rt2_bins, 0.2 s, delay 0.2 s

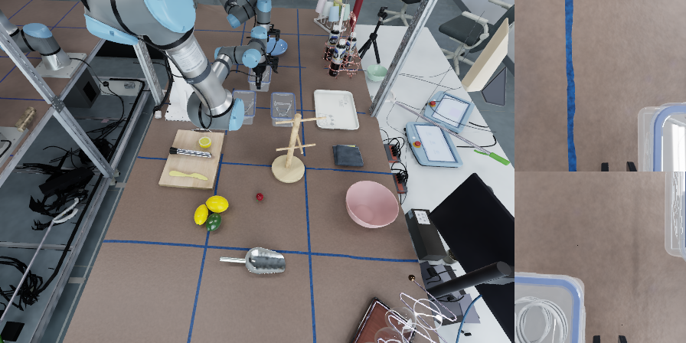R 352 101 66, 0 8 -100, -4 -100 -8, 19. L 360 351 67, -1 -9 -100, -3 -100 9, 19. Camera 396 -1134 1002, -2 57 -82, 100 5 1

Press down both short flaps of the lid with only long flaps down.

0 128 125 131 128 128 128 200 128 129 132 127 128 127 198
